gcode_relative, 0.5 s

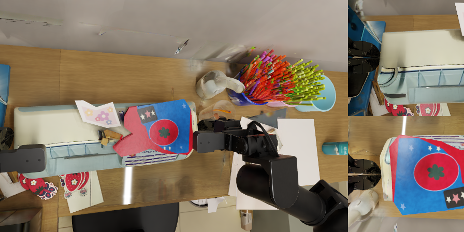R 371 -141 138, 25 10 -96, 97 3 26, 0. L 359 397 130, 31 -5 -95, -95 -1 -31, 0. Camera 316 197 842, 12 -33 -94, -4 -94 32

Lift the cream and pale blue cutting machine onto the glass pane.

T1 G91 G1 X0.1 Y-0.2 Z-10.0 A0.0 B0.3 C0.6 S0.3
T2 G91 G1 X-6.8 Y-0.1 Z-7.9 A-0.5 B0.0 C0.3 S0.0
